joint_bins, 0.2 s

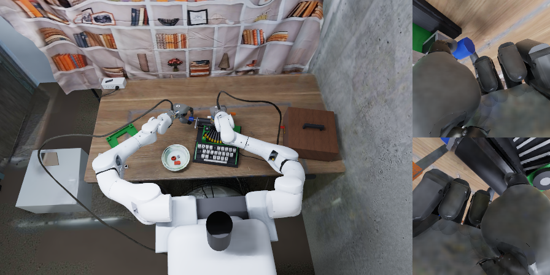R joints -11 -29 -70 -104 -57 -55 57, 589 -31 104, -2 -6 -100, -98 20 1, 26, tips -47 -147 232, -47 -183 233, -14 -138 140, 5 -143 133, 20 -150 124. L joints -2 57 83 -95 10 9 -3, 616 101 101, 0 -26 -96, 100 -7 2, 24, tips -64 151 220, -64 185 220, -32 150 130, -9 154 129, 2 168 111. Camera -173 44 1332, 47 -2 -88, -6 -100 -1

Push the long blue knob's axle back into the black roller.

128 128 128 128 128 128 127 54 128 128 128 128 128 128 128 128 128 128 128 128 128 128 128 128 127 128 127 128 131 128 44 128 128 128 128 128 128 128 128 128 128 128 128 128 128 128
